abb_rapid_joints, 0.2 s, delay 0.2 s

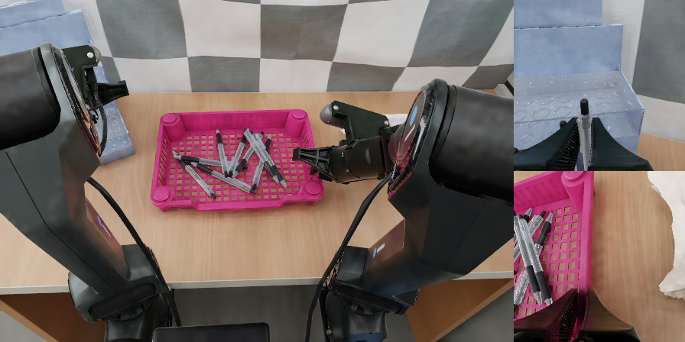R joints -21 78 -18 66 31 -73, 239 -132 44, 50 34 -80, 4 -93 -37, 7. L joints 22 84 -23 7 -39 -2, 350 294 150, 90 32 -29, 33 -95 -2, 9. Camera -192 1 581, 62 -3 -78, -2 -100 2
T_ROB_R: MoveAbsJ [-20.7,78.2,-18.3,66.0,30.7,-73.2], vmax, fine, tool0;
T_ROB_R: g_MoveTo 7.0;
T_ROB_L: MoveAbsJ [21.9,83.7,-23.5,6.6,-38.6,-1.8], vmax, fine, tool0;
T_ROB_L: g_MoveTo 9.4;

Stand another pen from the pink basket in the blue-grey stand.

T_ROB_R: MoveAbsJ [-21.0,78.7,-18.2,65.0,31.1,-72.5], vmax, fine, tool0;
T_ROB_R: g_MoveTo 1.1;
T_ROB_L: MoveAbsJ [23.8,87.4,-21.1,9.3,-44.5,-4.6], vmax, fine, tool0;
T_ROB_L: g_MoveTo 4.4;
